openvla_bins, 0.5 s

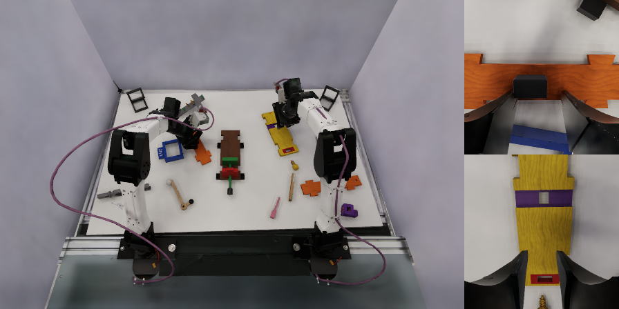R 216 -126 1096, -12 7 99, 96 -26 14, 35. L -166 -57 1122, 56 18 81, 47 73 -49, 54. Camera 961, -1 -51 -86

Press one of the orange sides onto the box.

128 128 128 128 128 128 96 128 129 130 155 175 101 149
